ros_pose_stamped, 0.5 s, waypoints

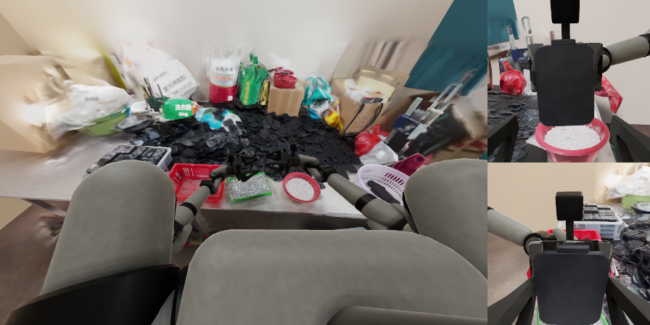R 492 -43 251, 1 100 1, 100 -1 -1, 54. L 492 6 217, -1 -97 26, -100 1 -1, 75. Base. Camera 64 58 677, 70 0 -72, 0 -100 0
right_pose: {position: {x: 0.4916, y: -0.0427, z: 0.2507}, orientation: {x: -0.503, y: -0.494, z: -0.502, w: 0.501}}
right_gripper: {position: 0.0540}
left_pose: {position: {x: 0.4920, y: 0.0055, z: 0.2167}, orientation: {x: 0.426, y: -0.435, z: 0.559, w: 0.562}}
left_gripper: {position: 0.0745}
base: {forward: 0.0000, left: 0.0000, turn_left: 0.000}

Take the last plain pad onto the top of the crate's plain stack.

right_pose: {position: {x: 0.4916, y: -0.0427, z: 0.2508}, orientation: {x: -0.503, y: -0.494, z: -0.502, w: 0.501}}
right_gripper: {position: 0.0434}
left_pose: {position: {x: 0.4931, y: -0.0268, z: 0.2203}, orientation: {x: 0.424, y: -0.429, z: 0.565, w: 0.563}}
left_gripper: {position: 0.0752}
